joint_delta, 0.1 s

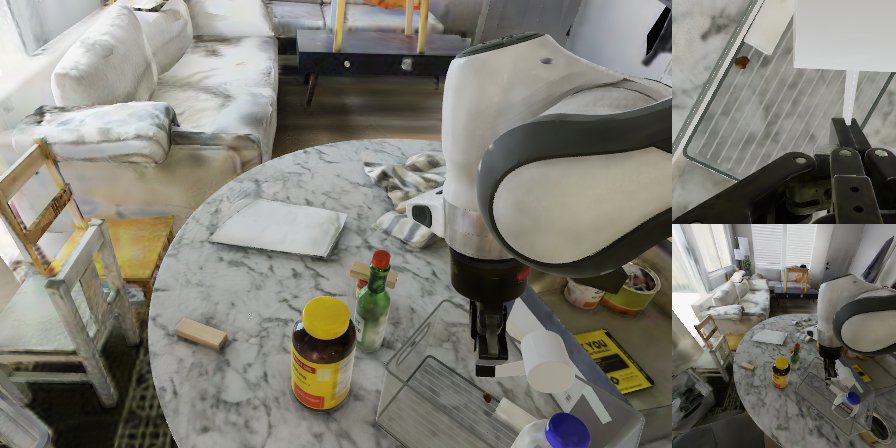R joints 24 14 -12 -121 4 120 -33, 491 110 140, -27 -3 -96, -64 76 15, 2. Camera 381 445 569, 59 -51 -62, -62 -79 6

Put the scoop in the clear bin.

R492547509481520570482499
